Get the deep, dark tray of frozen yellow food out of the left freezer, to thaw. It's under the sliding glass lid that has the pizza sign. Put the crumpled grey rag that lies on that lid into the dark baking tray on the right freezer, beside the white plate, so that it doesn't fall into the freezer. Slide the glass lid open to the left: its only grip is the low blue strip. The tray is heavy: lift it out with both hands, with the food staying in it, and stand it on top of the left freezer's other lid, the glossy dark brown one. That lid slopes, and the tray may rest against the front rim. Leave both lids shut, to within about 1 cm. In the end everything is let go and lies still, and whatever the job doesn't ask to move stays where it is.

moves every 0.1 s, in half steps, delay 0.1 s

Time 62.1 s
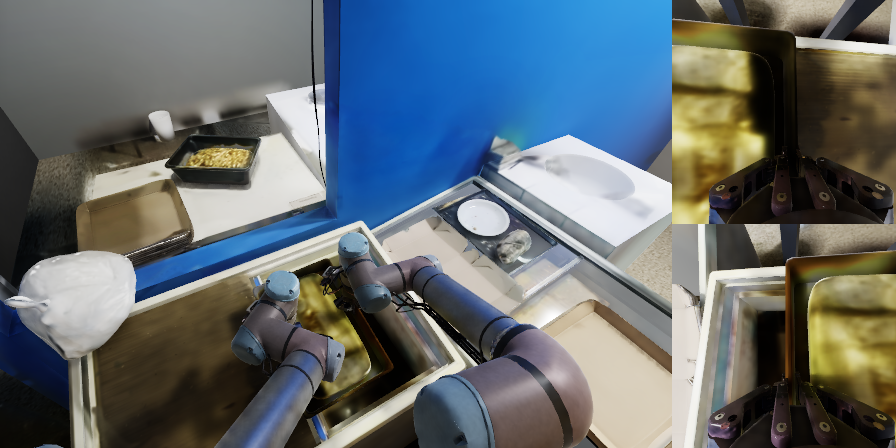C543 R513727391505600505412507453013 L457727358485599502414488451014

R341506384 L341502388
R342506382 L339504385
R340506381 L339504385502500500490
R340506381 L339504385
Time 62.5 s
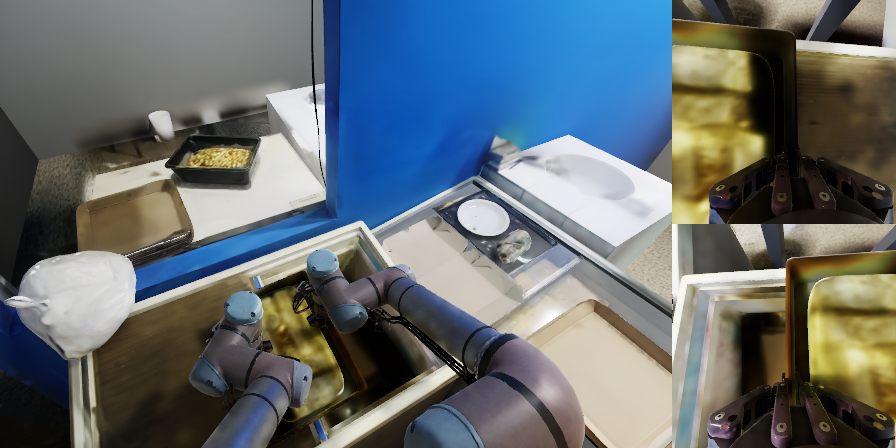C543 R494727377504600506412507453013 L438727344485599503414488451014

R339508383 L339504385504500503490
R339508383502500500490 L339504385
R343512384 L343506388
R345514384 L345508388
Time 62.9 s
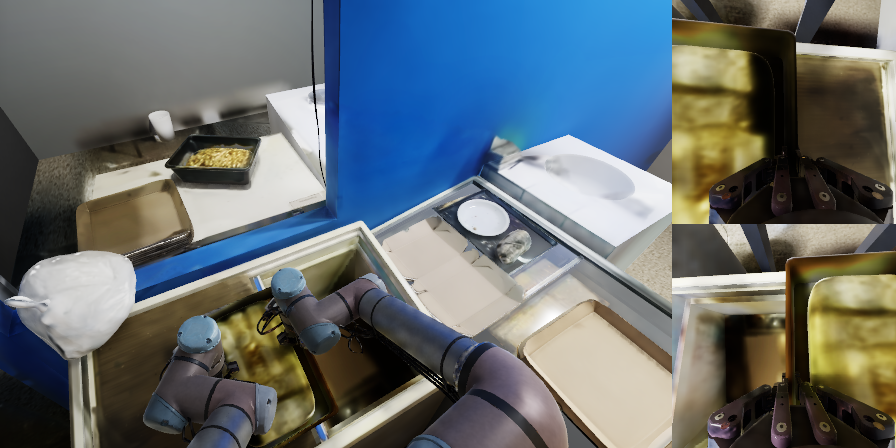C543 R475727363504600507412506453013 L418728330484599504414488451014

R364522396 L363516400
R380530407 L379524410
R411552426 L410546430
R437570443 L438564447
